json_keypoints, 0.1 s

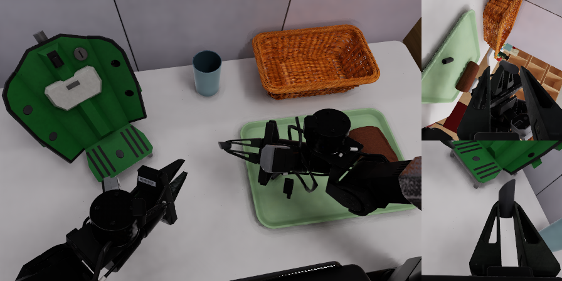R 302 -33 152, 38 91 -15, 82 -26 52, 12. L 262 66 164, 71 -60 -37, 48 2 88, 29. Camera 69 47 674, 43 -7 -90, -16 -99 0
{"right": {"points": [256.1, -142.0, 170.0, 288.9, -28.3, 144.1, 315.4, -36.8, 160.9]}, "left": {"points": [177.0, 138.7, 208.6, 273.5, 66.9, 185.4, 250.1, 66.0, 142.6]}}

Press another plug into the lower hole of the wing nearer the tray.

{"right": {"points": [258.5, -131.7, 160.8, 292.6, -17.8, 141.5, 307.5, -21.9, 154.2]}, "left": {"points": [176.7, 134.4, 214.6, 273.5, 61.9, 195.3, 246.9, 53.7, 155.0]}}
